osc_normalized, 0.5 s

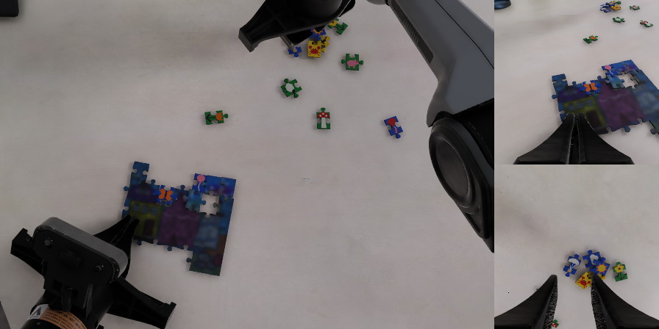R 428 -114 46, 3 2 -100, 59 -81 0, 29. L 214 64 12, 78 -38 -50, -44 -90 -1, 1. Camera 19 -10 831, 31 -6 -95, -1 -100 6

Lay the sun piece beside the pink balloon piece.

[0.078, -0.062, -0.054, 0.002, 0.005, -0.211, 0.40, 0.000, 0.000, 0.000, 0.000, 0.000, 0.000, 0.98]
